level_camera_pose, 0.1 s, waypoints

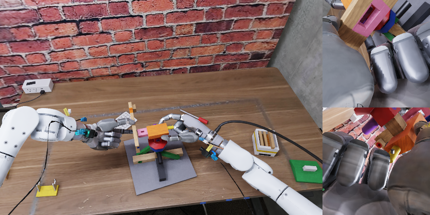R 6 664 451, -95 26 -19, 20 2 -98, 40, tips -61 -140 232, -58 -192 232, -26 -147 133, -5 -150 127, 11 -158 120. L -99 652 457, 100 1 -5, -1 100 3, 42, tips -77 142 218, -76 196 218, -34 149 119, -14 153 120, 4 157 115. Camera 873, 0 76 65, 100 0 0
R501666363405526481520502402040t500500500i500500500m500500500r500500500l500500500 L475663364600501495499600503042t500500500i500500500m500500500r500500500l500500500

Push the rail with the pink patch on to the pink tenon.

R501666363406527481521503402000 L476663364600501497499600502000
